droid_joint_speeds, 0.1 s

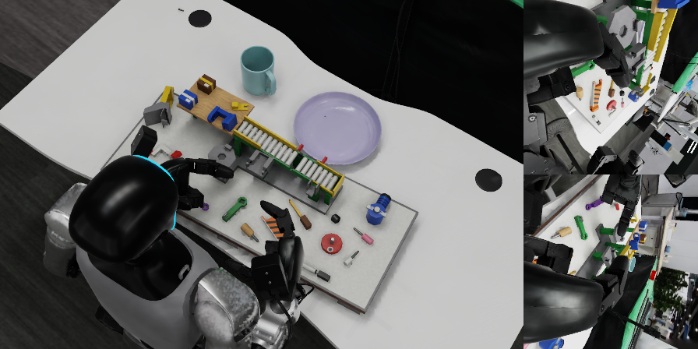R joints 29 -17 6 -28 4 -7 15, 179 -49 197, -1 100 -5, 95 2 30, 102, tips -16 24 129, -18 143 128, -48 45 62. L joints 12 15 1 -16 -33 36 -20, 229 68 173, -2 -97 26, -95 9 28, 100, tips -1 -26 130, -5 -146 130, -40 -46 63. Camera -286 -384 1383, 42 27 -86, 55 -84 0

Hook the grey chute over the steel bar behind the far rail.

[0.00, 0.00, 0.00, 0.00, 0.00, 0.00, 0.00, 0.00, 0.000, 0.000, 0.000, 0.000, 0.000, 0.000, 0.000, 0.000, 0.000, 0.10, 0.17, 0.12, -0.68, -0.02, 0.58, 0.62, 0.00, 0.000, 0.000, 0.000, 0.000, 0.000, 0.000, 0.000, 0.000, 0.000]
